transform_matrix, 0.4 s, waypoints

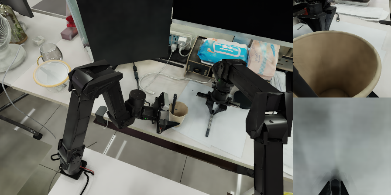R 414 -118 16, -8 0 -100, -1 -100 0, 8. L 318 22 43, 35 -91 -21, -93 -37 1, 64. Camera -137 -28 726, 58 23 -78, 36 -93 0
right matrix: 0.996 -0.014 -0.084 0.414 -0.013 -1.000 0.002 -0.118 -0.084 -0.001 -0.996 0.016; gripper: 0.008
left matrix: 0.090 -0.931 0.355 0.318 -0.190 -0.366 -0.911 0.022 0.978 0.014 -0.210 0.043; gripper: 0.064

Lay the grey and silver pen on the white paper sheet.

right matrix: 0.997 -0.010 -0.080 0.415 -0.010 -1.000 -0.005 -0.119 -0.080 0.005 -0.997 0.016; gripper: 0.034
left matrix: 0.095 -0.928 0.361 0.319 -0.185 -0.373 -0.909 0.022 0.978 0.020 -0.207 0.043; gripper: 0.062
